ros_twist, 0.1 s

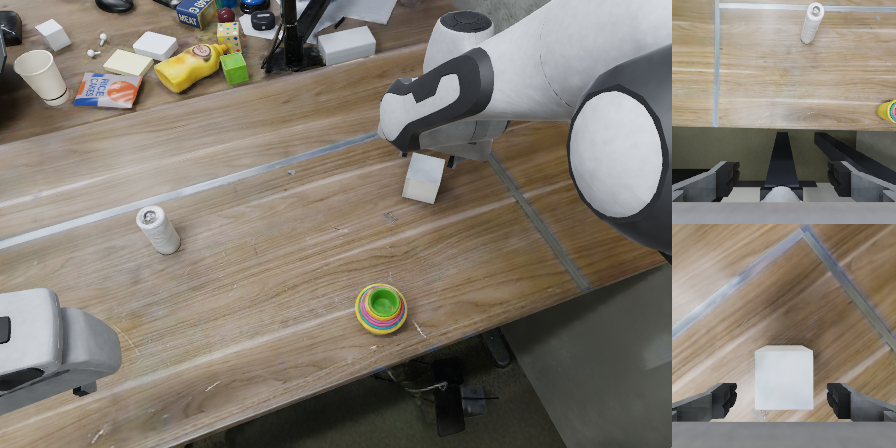R 605 -350 100, 0 0 -100, -61 -79 0, 78. L 324 251 299, -3 -1 -100, 1 -100 1, 78. Camera 152 7 752, 49 -18 -85, -35 -94 0

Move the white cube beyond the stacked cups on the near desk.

right_twist: {linear: {x: 0.002, y: -0.001, z: -0.027}, angular: {x: 0.00, y: 0.00, z: 0.00}}
right_gripper: {position: 0.078}
left_twist: {linear: {x: 0.000, y: 0.000, z: 0.000}, angular: {x: 0.00, y: 0.00, z: 0.00}}
left_gripper: {position: 0.078}
